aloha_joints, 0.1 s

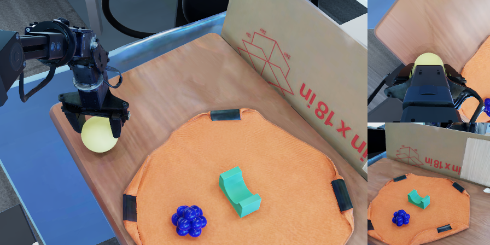R joints 51 11 29 4 49 -2, 184 215 45, 0 1 -100, 76 -65 0, 52. Camera 71 -219 580, 33 54 -78, 86 -52 0
[0.886, 0.186, 0.507, 0.061, 0.863, -0.033, 0.92]

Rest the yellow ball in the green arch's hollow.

[0.825, 0.117, 0.479, 0.043, 0.961, 0.019, 0.70]
